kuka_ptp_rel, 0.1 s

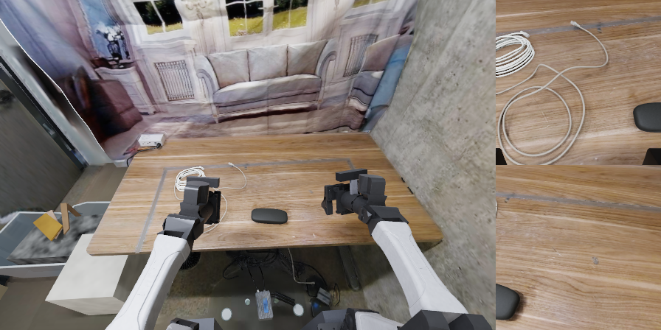R joints -7 72 62 -28 -15 -9, 356 -260 194, 78 16 -60, 17 -99 -4, 74. L joints -14 71 67 -36 -5 -3, 332 178 214, 76 -11 -64, -15 -99 0, 35. Camera -60 62 841, 70 -2 -71, -5 -100 -2

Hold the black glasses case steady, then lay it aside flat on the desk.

R: PTP_REL {A1 -0.84, A2 0.90, A3 -1.05, A4 1.82, A5 -2.53, A6 -1.55}
L: PTP_REL {A1 -2.29, A2 0.38, A3 -0.72, A4 1.04, A5 -0.80, A6 -0.73}
L: GRIP(32.9)
